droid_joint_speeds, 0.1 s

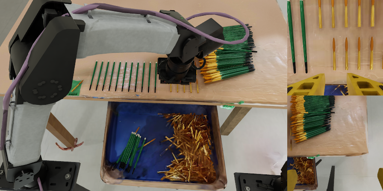R joints -13 77 97 -84 -6 -11, 270 -355 311, 46 0 -89, 0 -100 0, 94. L joints -57 124 98 -53 -17 -55, 293 -45 63, 34 1 -94, 0 -100 -1, 26. Camera -85 2 561, 53 7 -84, 7 -100 -4

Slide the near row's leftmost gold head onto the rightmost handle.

[0.00, 0.00, 0.00, 0.00, 0.00, 0.00, 0.00, -0.01, -0.01, 0.00, 0.00, -0.01, 0.01, 0.73]
